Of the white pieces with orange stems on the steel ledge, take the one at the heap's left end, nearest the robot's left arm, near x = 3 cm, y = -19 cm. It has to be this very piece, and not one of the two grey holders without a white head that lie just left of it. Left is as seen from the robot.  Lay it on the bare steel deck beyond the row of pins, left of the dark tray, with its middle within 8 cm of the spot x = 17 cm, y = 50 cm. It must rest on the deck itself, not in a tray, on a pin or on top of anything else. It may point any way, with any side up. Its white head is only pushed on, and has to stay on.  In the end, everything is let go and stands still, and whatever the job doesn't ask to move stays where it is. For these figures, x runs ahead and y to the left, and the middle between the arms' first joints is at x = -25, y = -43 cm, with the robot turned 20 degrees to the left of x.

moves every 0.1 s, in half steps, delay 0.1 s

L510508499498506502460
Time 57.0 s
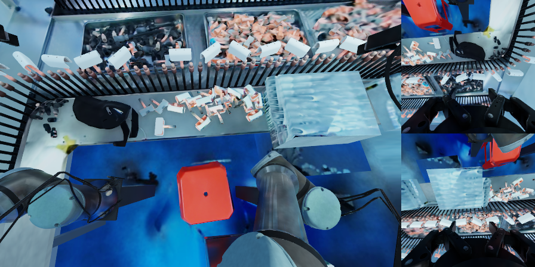C573 R608579327501589546400501501088 L384577330500587549400500500087

L522514496498510502460
L551536490493524507460
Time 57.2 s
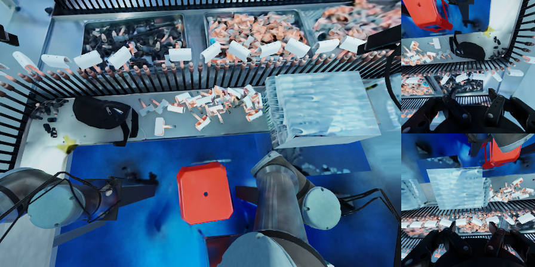C573 R608579327501589546400501501088 L384577330500587549400500500087

L579554483491536509490
L614580477485554514463
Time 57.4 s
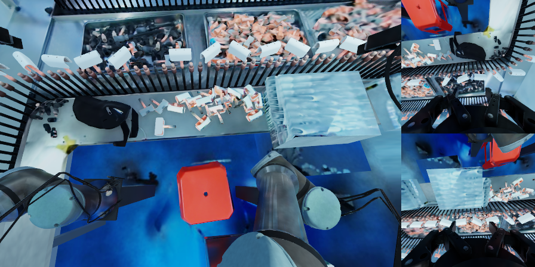C573 R608579327501589546400501501088 L387579329501588548400499504067

L642602472482568518477
L661618468480578520490
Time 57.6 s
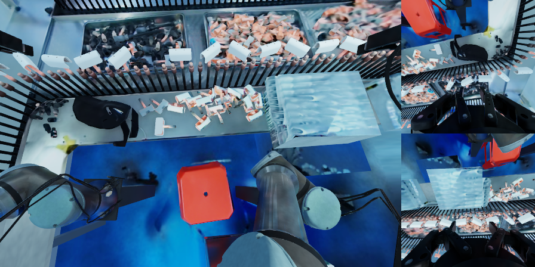C573 R608579327501589546400501501088 L395584328505589545402496517047

L673630464478584523490
L677636462476588523500
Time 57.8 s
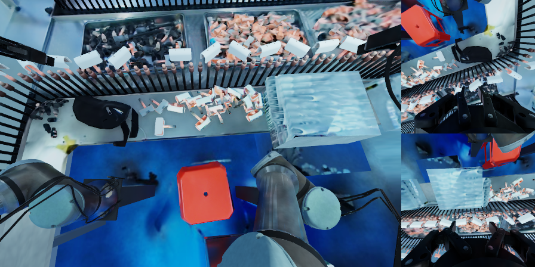C573 R608579327501589546400501501088 L402590327507591541405494530038

L679642462477588525500
L677646460477590525500
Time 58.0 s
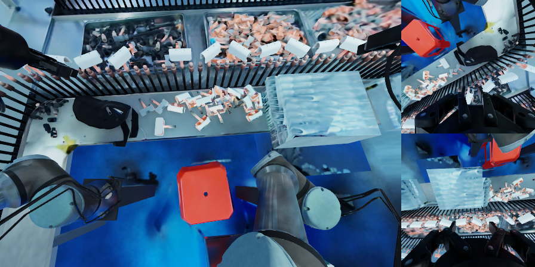C573 R608579327501589546400501501088 L416600324510594534414491551037

L675650460477590525500
L671654461477590525500
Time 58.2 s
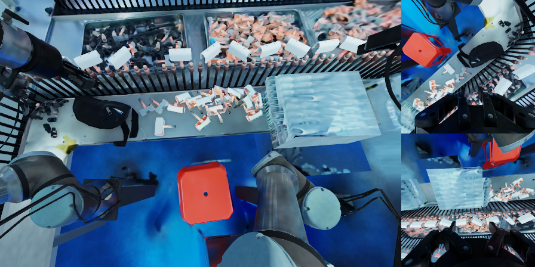C573 R608579327501589546400501501088 L426609322511596527426489566037

L667658463476590523500
L661664464476590523500
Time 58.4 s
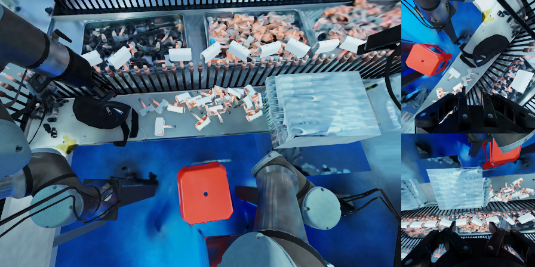C573 R608579327501589546400501501088 L437618320510597520440490579037

L655670464476590523500
L643678466476590523500
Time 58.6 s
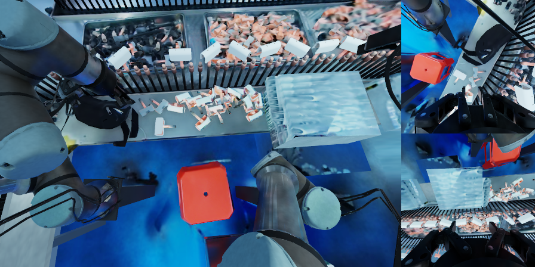C573 R608579327501589546400501501088 L444625318509598515452491587037

L631686469476590523500
L606680474480574520500
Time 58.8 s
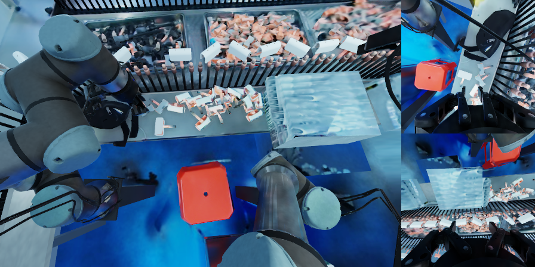C573 R608579327501589546400501501088 L455638316506600508474494596037

L582672479484558516500
L555640486489538511500
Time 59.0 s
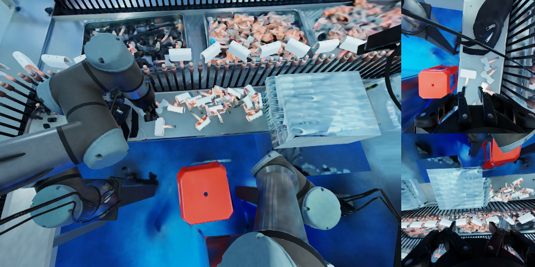C573 R608579327501589546400501501088 L462649315502600503490498599037

L533610490495522507500
L517574494496512502500
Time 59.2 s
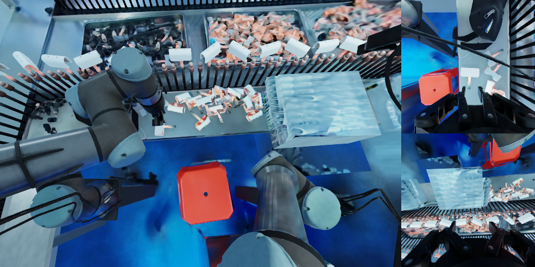C573 R608579327501589546400501501088 L464656314501600501496499600037

L508544497
L504524498
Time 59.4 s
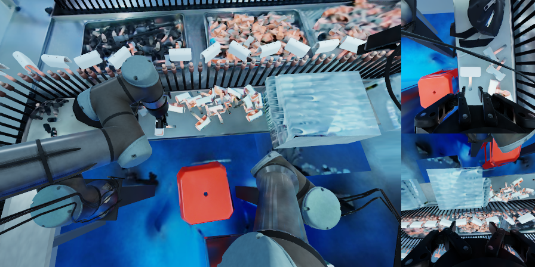C573 R608579327501589546400501501088 L465661314500600500499500600037

L502512498
L502506498
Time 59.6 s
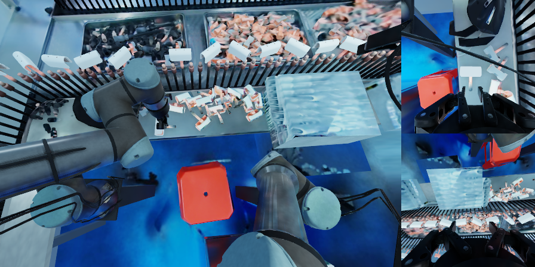C573 R608579327501589546400501501088 L466663314500600500500500600037

hold
hold
